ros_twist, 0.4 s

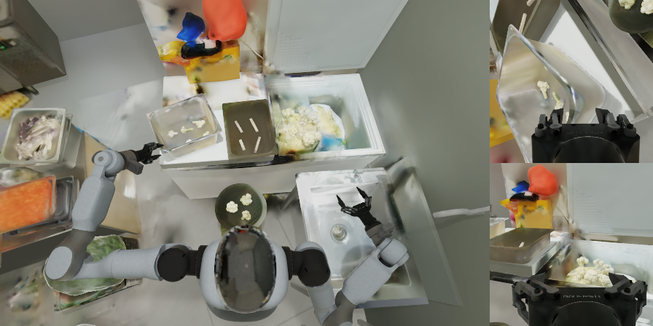R 303 -461 171, 90 36 -25, 37 -93 -1, 102. L 499 412 152, 55 -36 -75, -65 38 -66, 55. Camera 11 7 1212, 37 -1 -93, 1 -100 1

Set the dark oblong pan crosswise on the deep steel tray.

right_twist: {linear: {x: 0.000, y: 0.000, z: 0.000}, angular: {x: 0.00, y: 0.00, z: 0.00}}
right_gripper: {position: 0.102}
left_twist: {linear: {x: -0.026, y: 0.016, z: 0.046}, angular: {x: -0.01, y: 0.00, z: 0.00}}
left_gripper: {position: 0.060}
